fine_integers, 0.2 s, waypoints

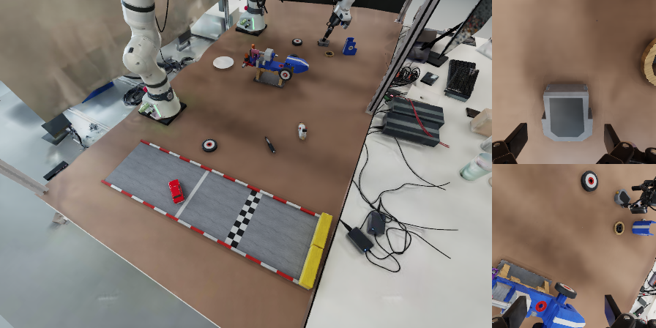R 319 117 351, 39 27 -88, 68 56 48, 88. L 535 560 43, -28 -3 -96, 9 -100 0, 87. Camera 846 -1128 869, -28 48 -83, 87 49 -2
31923,11732,35129,12203,25521,6279,8800,53513,55981,4250,30937,1433,-4383,8736

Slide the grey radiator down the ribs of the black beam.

31923,11732,35129,12203,25521,6280,8794,52868,55853,2882,30974,1466,-4224,8786
